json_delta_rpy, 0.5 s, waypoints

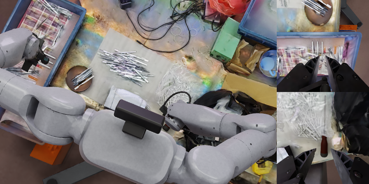R 169 -109 67, 0 0 -100, -31 -95 0, 40. L 184 512 127, 1 5 -100, -100 6 0, 16. Camera -4 -25 1641, 14 6 -99, 38 -92 0

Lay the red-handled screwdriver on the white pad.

{"right": {"position": {"x": 1.4, "y": -3.0, "z": -50.1}, "rotation": {"roll": 0.1, "pitch": 0.4, "yaw": -0.6}, "grip": 0.52}, "left": {"position": {"x": 0.1, "y": 0.1, "z": -0.1}, "rotation": {"roll": 0.1, "pitch": 0.0, "yaw": 0.0}, "grip": 0.19}}
